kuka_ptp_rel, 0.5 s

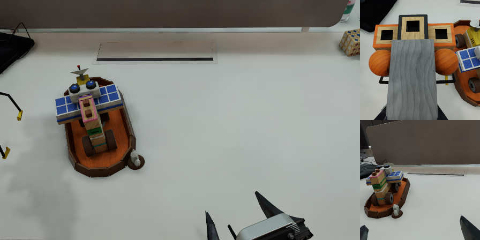R joints 77 59 14 47 56 -4, 203 -77 200, 94 35 0, 35 -94 1, 87. L joints 22 97 120 -75 11 13, 391 420 316, 61 4 -79, 9 -100 1, 40. Camera -1 3 698, 61 1 -79, 0 -100 -2

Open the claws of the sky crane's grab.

R: GRIP(87.4)
L: PTP_REL {A1 9.09, A2 -6.65, A3 -35.54, A4 29.09, A5 8.94, A6 9.65}
L: GRIP(26.7)
